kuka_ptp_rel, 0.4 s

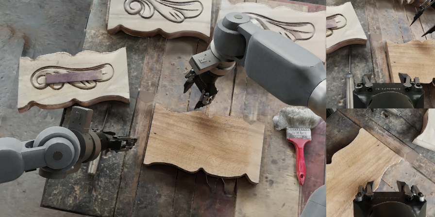R joints 32 73 -93 72 39 2 -64, 477 -21 86, -23 26 -94, 77 64 -2, 55. L joints -4 -11 67 -139 -128 18 -47, 334 140 103, 38 -33 -86, -15 -94 30, 68. Camera 88 -11 1183, 30 5 -95, 17 -98 0

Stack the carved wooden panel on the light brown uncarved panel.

R: PTP_REL {A1 -0.31, A2 -1.36, A3 1.23, A4 2.57, A5 1.53, A6 -4.53, A7 4.93}
R: GRIP(41.4)
L: PTP_REL {A1 -0.68, A2 7.58, A3 -0.17, A4 3.08, A5 4.19, A6 7.67, A7 9.02}
L: GRIP(78.9)
